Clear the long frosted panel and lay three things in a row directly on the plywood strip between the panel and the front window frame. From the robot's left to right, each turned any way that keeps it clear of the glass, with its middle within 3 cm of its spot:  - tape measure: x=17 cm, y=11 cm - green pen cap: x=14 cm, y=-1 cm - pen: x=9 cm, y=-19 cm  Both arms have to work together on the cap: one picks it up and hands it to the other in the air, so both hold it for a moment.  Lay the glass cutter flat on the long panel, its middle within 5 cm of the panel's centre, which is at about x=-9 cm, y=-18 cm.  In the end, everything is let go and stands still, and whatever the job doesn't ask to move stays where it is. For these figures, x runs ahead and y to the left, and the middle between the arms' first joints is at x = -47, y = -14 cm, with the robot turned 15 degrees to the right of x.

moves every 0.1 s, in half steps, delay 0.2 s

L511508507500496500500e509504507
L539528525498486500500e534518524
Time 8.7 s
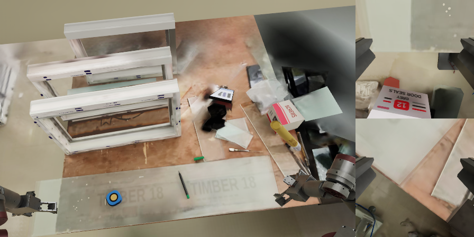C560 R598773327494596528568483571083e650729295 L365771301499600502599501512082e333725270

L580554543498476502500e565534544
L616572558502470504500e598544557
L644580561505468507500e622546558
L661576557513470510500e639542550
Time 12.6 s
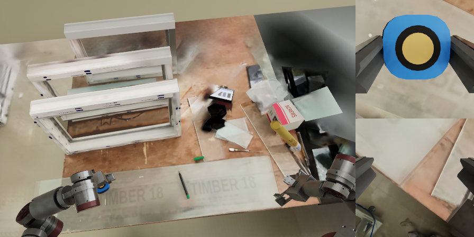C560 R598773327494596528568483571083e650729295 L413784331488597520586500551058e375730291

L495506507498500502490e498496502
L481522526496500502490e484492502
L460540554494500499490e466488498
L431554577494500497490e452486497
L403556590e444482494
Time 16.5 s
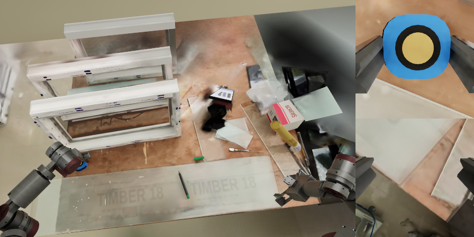C560 R598773327494596528568483571083e650729295 L377805363489597520586499551059e357725289

L500496500500500500507
L500470500
L500444500
L502430502508504485500
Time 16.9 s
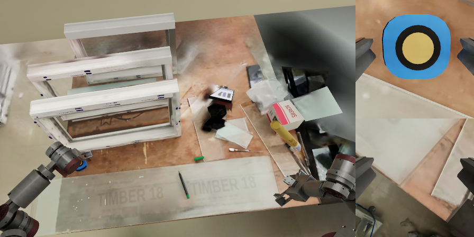C560 R598773327494596528568483571083e650729295 L377804362489597520586499551081e356724288

L502426504514506469500
L492460501508502483500
L492492499
hold
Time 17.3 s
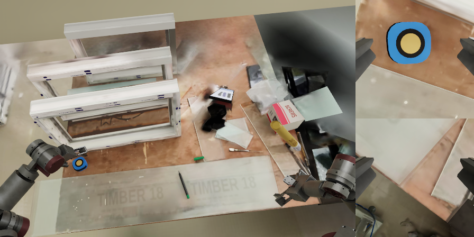C560 R598773327494596528568483571083e650729295 L378790363501597526586486548081e349721286

hold
hold
R494500503e498502502
R479500512500496504500e491506505
R459498524499490510500e483512508
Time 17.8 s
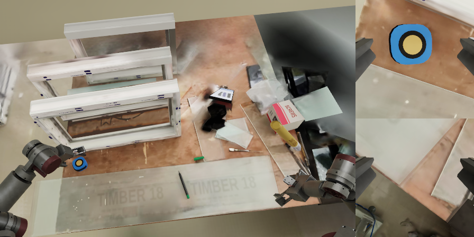C560 R598773327494596528568483571083e650729295 L377790363501597526586486548081e348721285

R440498533496486516500e474518513
R423498544496482518500e464522520
R410500552498478518500e453524527
R401500559500476520500e446524528
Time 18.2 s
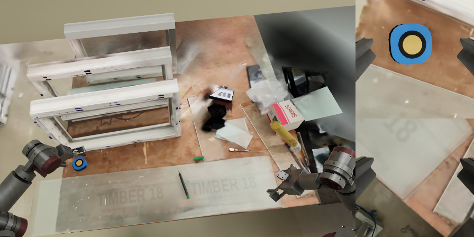C560 R589773332485595526563489577083e646731297 L377790363501596526586486548081e348721285

R396502563500474520500e438524529
R392508566502474516500e432522533
R390514566502472514500e426518534
R392520564505470511500e422514531
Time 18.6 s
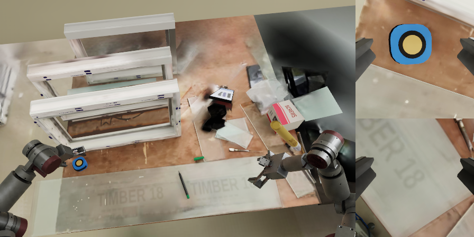C560 R571773344470593522549496587083e636736303 L377790363501596526586486548081e348721285

R394528560505470507500e418510529
R397534555506468503500e416504529
R402540547508468499500e419500523
R411546538511470495500e424498517
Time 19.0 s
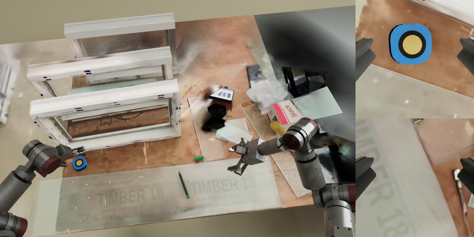C560 R547779359458590516525495597083e618739310 L377790363501596526586486548081e348721285

R420548529509470493500e426496514
R431546522509470491500e430492512
R442542518509474491500e439492509
R454538513507476491500e449492506
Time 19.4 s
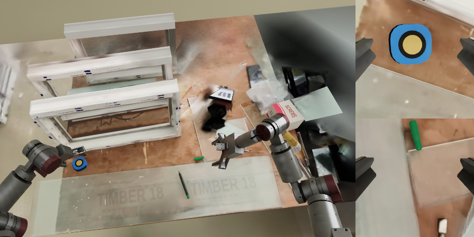C560 R530790367459590512501487599083e603738313 L377790363501596526586486548081e348721285

R465532508507480491500e457492503
R473522503507486493500e470496501
R484512500502492496500e482498500
R494504501e492498501
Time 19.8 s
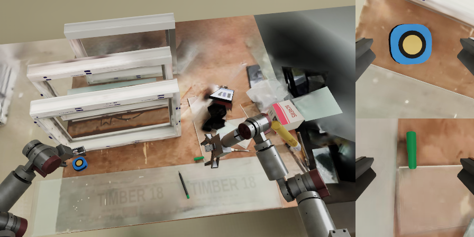C560 R522797370464592511483482597083e593737315 L377790363501596526586486548081e348721285

hold
hold
hold
hold
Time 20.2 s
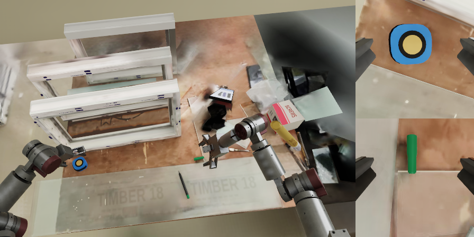C560 R521799370465593511481481596083e591736315 L377790363501596526586486548081e348721285

R498502500500500500460
R498504500500498500460
R498504500498498502460
R498504500498500502475
R498504500498500500489
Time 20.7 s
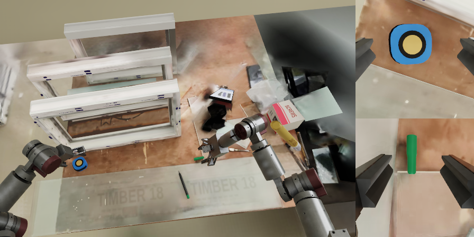C560 R520799370464593510480482596045e590736315 L377790363501596526586486548081e348721285

R498506500e485504494
R498504502e485506492
R496506498498498502500
R498506498
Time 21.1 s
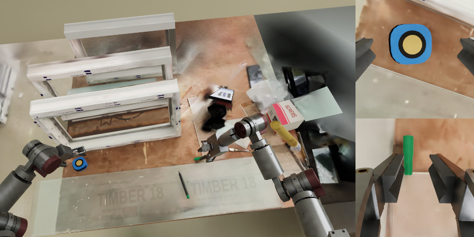C560 R520799371464593510480481596028e589736315 L377790363501596526586486548081e348721285

R498504500
R498504500
R498506500498498502500
R498506500
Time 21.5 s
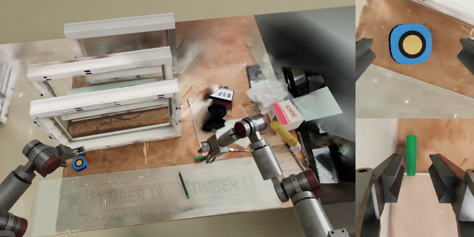C560 R520801371464593508479483596028e588736314 L377790363501596526586486548081e348721285

Re485502494
R500502500e483504492
R498506496
R498508498
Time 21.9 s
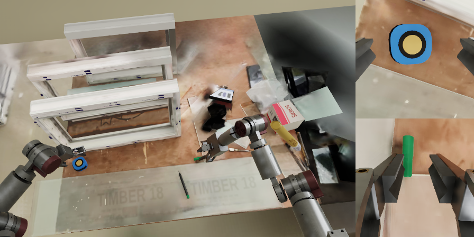C560 R519801372463592508478483596028e586736314 L377790363501596526586486548081e348721285

R500506500
R500504498
R500504500
R500504500
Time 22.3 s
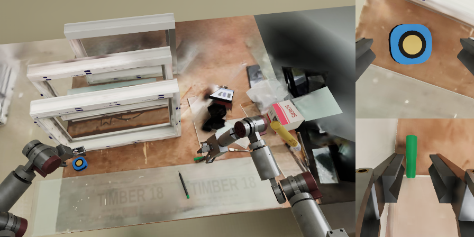C560 R519802371463592507478484596028e586737313 L377790363501596526586486548081e348721285

R500504498
R500504498
R500504500e487502494
R500504500e485502494
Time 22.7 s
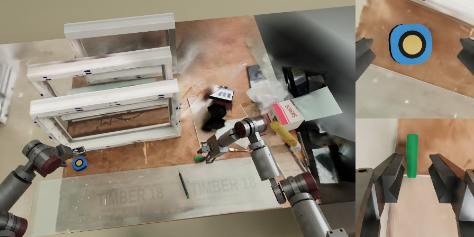C560 R519803371463593507478484596028e586737313 L377790363501596526586486548081e348721285

R496506496
R500506498
R500504500
R500504500
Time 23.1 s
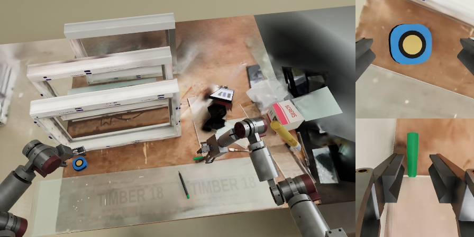C560 R519803371463592508478483596028e584738312 L377790363501596526586486548081e348721285

R500504500
R500504498
R500504498
R500500500
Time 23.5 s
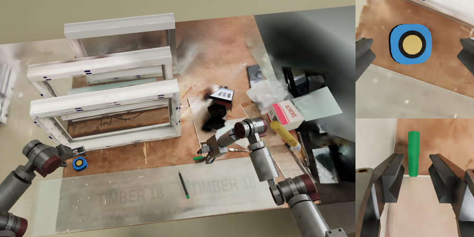C560 R519804371463592507478483596028e584738312 L377790363501596526586486548081e348721285

R500500500
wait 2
R500502500500500500472
R500502500500500500472
R500502498500500500484
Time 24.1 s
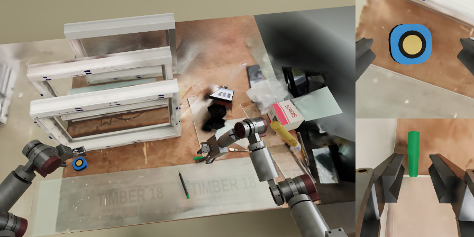C560 R519804371463592507478484596022e584738312 L377790363501596526586486548081e348721285

R500498498500500500490
R500500500500500500490
R500502500500500500490
hold
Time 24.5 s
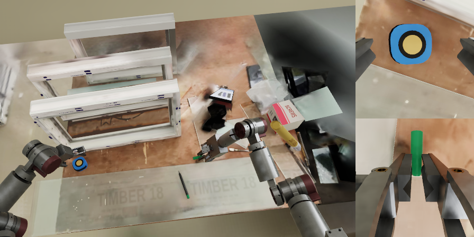C560 R519804371462592508478483596010e584738312 L377790363501596526586486548081e348721285

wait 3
R500480500
R500460500
R475442491493512509490
R448432482484524516490
R465458490491512511490
R488486499
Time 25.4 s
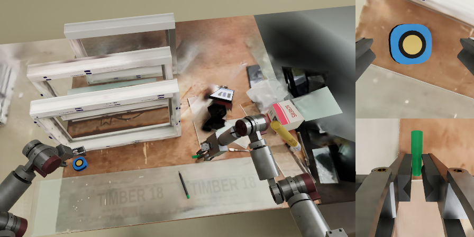C560 R518798370461592506483486598010e584737313 L377790363501596526586486548081e348721285

hold
hold
R494500497500502502490e498502498
R481500494498506504490e495508491
R463502486495512509490e492516485
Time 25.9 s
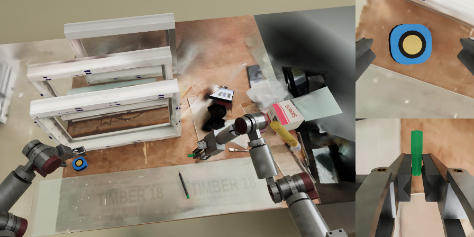C560 R513792368456590505489489599010e582736313 L377790363501596526586486548081e348721285

R446500480494518515490e489528475
R433500472490524521490e484534466
R421496467485528526490e481538458
R418490462483532528490e479542451
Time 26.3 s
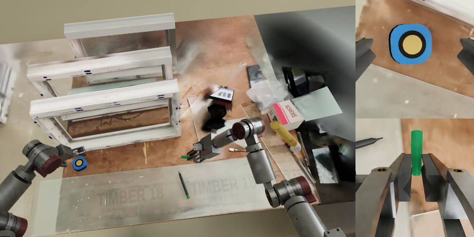C560 R504791365449586507502493600010e580740309 L377790363501596526586486548081e348721285

R418482460478536532490e480542443
R420474463474538537490e479542437
R429468466469542539490e479542433
R441462471465544538490e480538429
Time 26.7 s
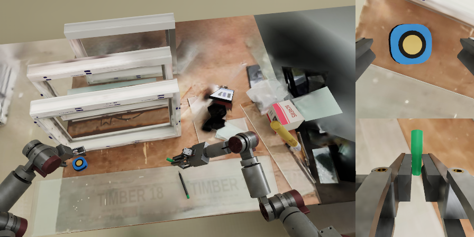C560 R489788360435576511525508596010e576747300 L377790363501596526586486548081e348721285

R454460479463544540490e480534427
R469458486461546542490e483530424
R485460494459546540490e482524426
R498464502459542538490e484518430
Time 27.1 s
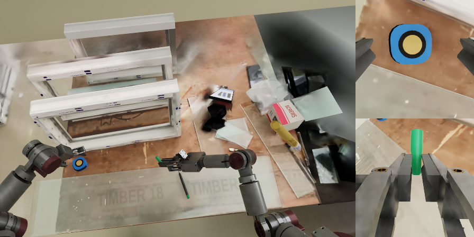C560 R475778355419555521550547573010e572756284 L377790363501596526586486548081e348721285

R509470507462540534490e487514436
R519476512466536530490e489510440
R525482513473532527490e490506449
R525488511475526521490e493504457
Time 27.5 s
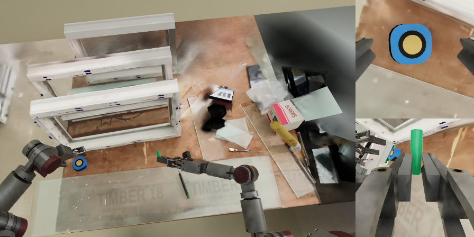C560 R475770356415539534551578537010e569759270 L377790363501596526586486548081e348721285

R519494506482518516490e495502471
R511494505491510509490e496500481
R504500500e499500494
R500500500
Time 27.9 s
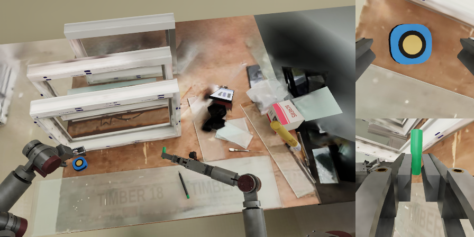C560 R480767359416533543543589516010e567760262 L377790363501596526586486548081e348721285

hold
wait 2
L531498508501506494500e509504505
L614490525508522479500e535520512
L715474539517542460500e564540517
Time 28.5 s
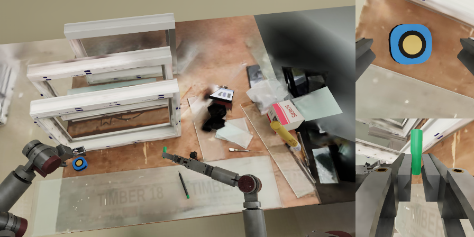C560 R480767359416533544543589515010e567760261 L378790363502596526587485548081e350722286

L786454533522552446500e592554519
L816432514525552438500e612562511
L805414490525548436500e619560499
L762408476523538440500e612554491
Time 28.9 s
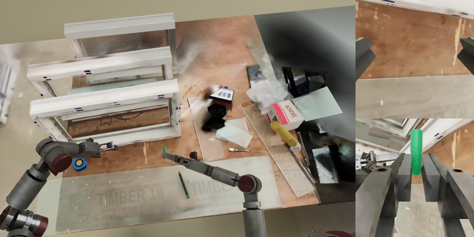C560 R480767359416533544543589515010e567760261 L417784370534588532589459520081e360728288

L698422472516526451500e592540484
L617452477508514469500e560524489
L548480487501506488500e525510493
L508498497
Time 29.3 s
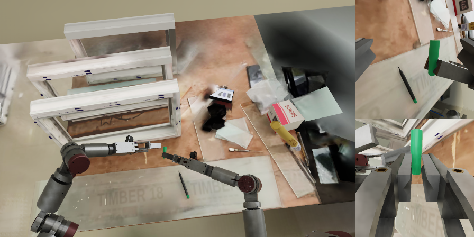C560 R480767359416533544543589515010e567760261 L474765367577557529563424485081e383739287

hold
hold
hold
L504500500502502500460
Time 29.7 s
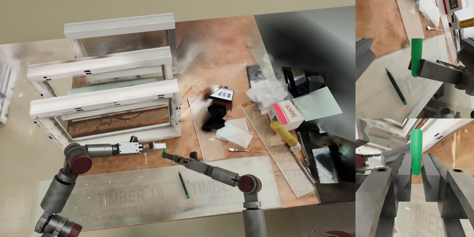C560 R480767359416533544543589515010e567760261 L477763366579555528560422484081e386740287

L508504503504502500460
L508504503502502500461
L506502501502504500479
L506500503502502500493
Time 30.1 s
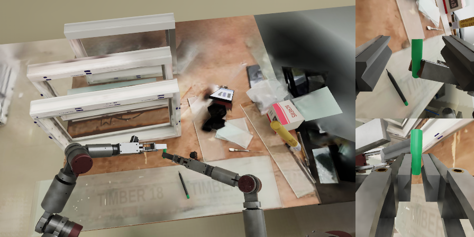C560 R480767359416533544543589515010e567760261 L478764366579555528560422483046e386740287

L506502503502502500500
L506502501
L504502502
hold
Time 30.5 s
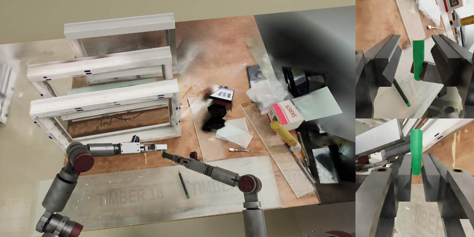C560 R480767359416533544543589515010e567760261 L478765367579555527560423480032e387740287

L504500500
L504500500
L504502502
L504502502
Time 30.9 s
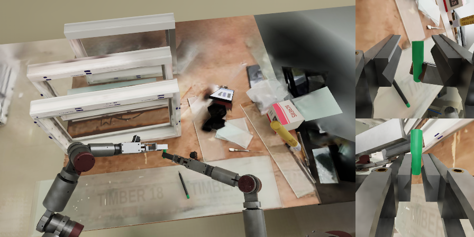C560 R480767359416533544543589515010e567760261 L479765367579555527560423480032e387739287

L504502500
L504502500
L504502502
L504504502
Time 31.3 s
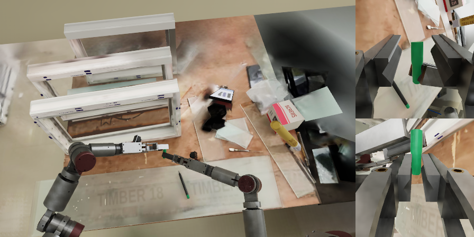C560 R480767359416533544543589515010e567760261 L480765367579554527560422480032e388739287

hold
Le491494505
Le491494505
hold
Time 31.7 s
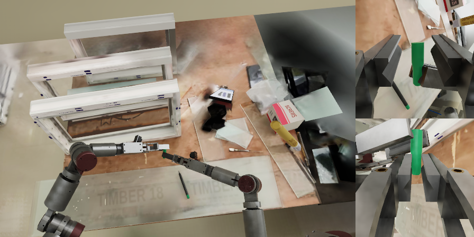C560 R480767359416533544543589515010e567760261 L481766367579554527560422480032e388739287

hold
hold
hold
L502498500500502500467
L502496498500502500467
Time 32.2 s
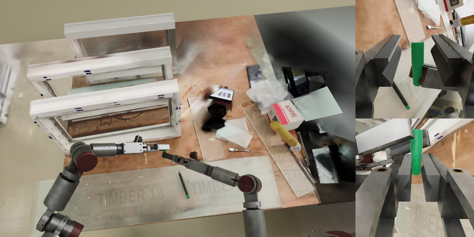C560 R480767359416533544543589515010e567760261 L481766367579555527560423480032e387739288

L502496498500500500480
L502500500500500500488
L500500500500500500488
L500500498500500500488
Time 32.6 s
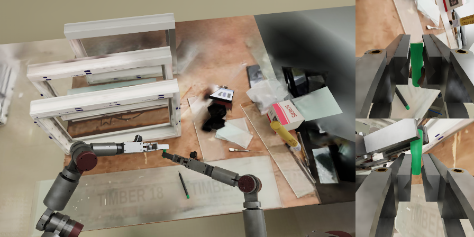C560 R480767359416532544542589515010e567760261 L481765368579555527560423479012e387738288

hold
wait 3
R500500500500500500522
R502498500500500500522
R509492493500500500517e532514506
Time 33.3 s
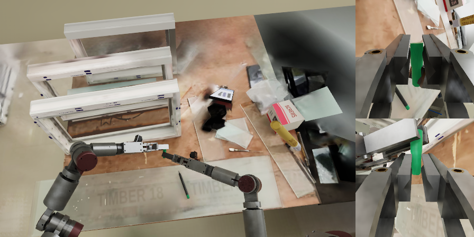C560 R480767359416533544542589515012e568761261 L481765368579555527560423480012e387738288

R514488487e544518505
R537474474 L479474494
R553456458 L457448487
R547462459e545516491 L458448495500502518490
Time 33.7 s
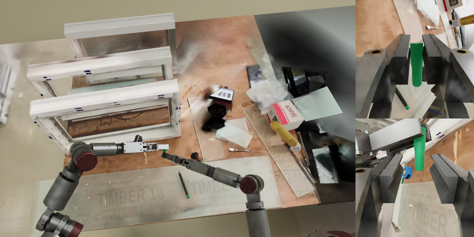C560 R481765357416532543542590514030e572762262 L481765367579554527560423480012e387738288

R540470466e548516499 L470454503500504534490
R524486483 L487464507504502521490
R506498497 L497484506
hold
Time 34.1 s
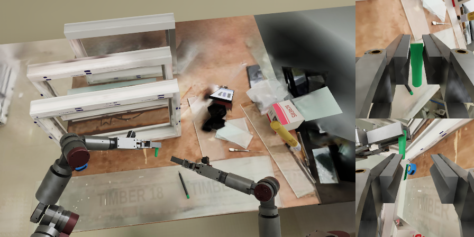C560 R491756349416532544542590514030e579765260 L474755366572564525569431479012e385730293

hold
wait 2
L473538507500502514490e498496502
L397630522503504547490e490492503
L299704531503506581490e482490502
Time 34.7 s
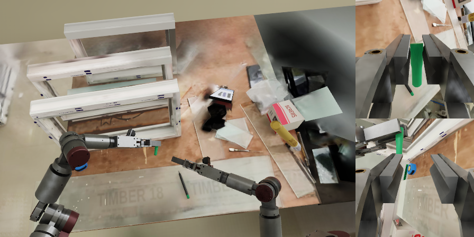C560 R492755349416532544542590515030e580765260 L473755366570566526571433478012e385728294

L224714523497508598490e480488502
L328612509495502558490e488492501
L345570498495502548490e490496501
L344562494495508548490e490496501
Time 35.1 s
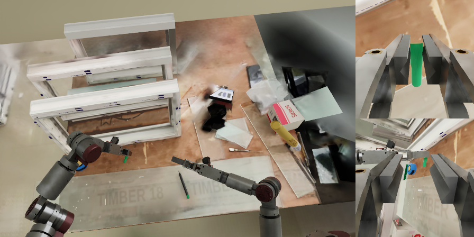C560 R492755349416532544542590515030e580765260 L432792371527593523594479473012e382726295

L416528494495500524490e492500499
L484504500
hold
hold
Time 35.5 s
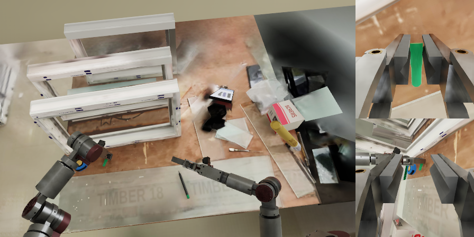C560 R492755349416532544542590515030e580765260 L409802370504598520596501472012e381726295

hold
R500500498500500500540 L500502500
R500500500500500500540 L500504500
R500500500500500500539 L500504500
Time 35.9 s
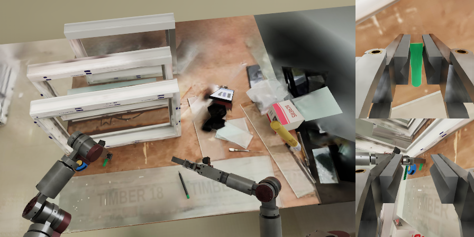C560 R492755349416532544542590515037e580765261 L410802370504598520596501472012e381725295

R500500500500500500520e519504506 L500504500
R500500500500500500508e523506509 L500506500
L500506500
L500506500
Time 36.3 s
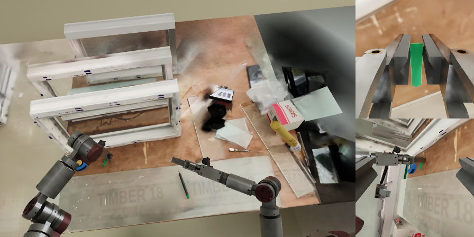C560 R492756349416533544542590514081e582766261 L409802370504598520596501472012e381726295

L500506500502502498490
L500506500
L498506498
Re517504506 L500504500
